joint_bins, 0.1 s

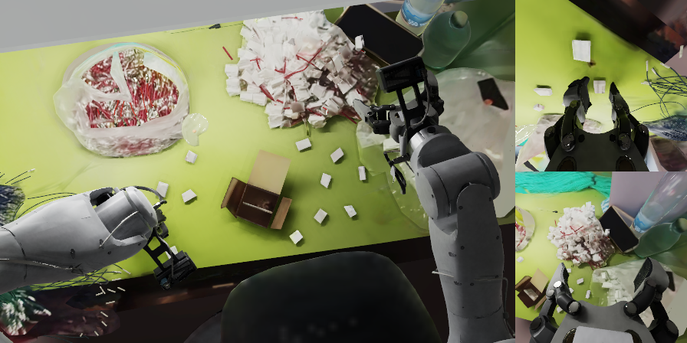R joints -89 -79 92 -126 -77 -3 65, 455 -243 179, 79 12 -60, 15 -99 0, 121. L joints -12 -52 51 -106 94 -40 -7, 309 225 13, 0 0 -100, -43 90 0, 32. Camera 187 32 1277, 15 -3 -99, -19 -98 0

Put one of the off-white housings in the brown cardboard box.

128 128 128 128 128 128 128 255 128 128 128 128 127 128 128 0
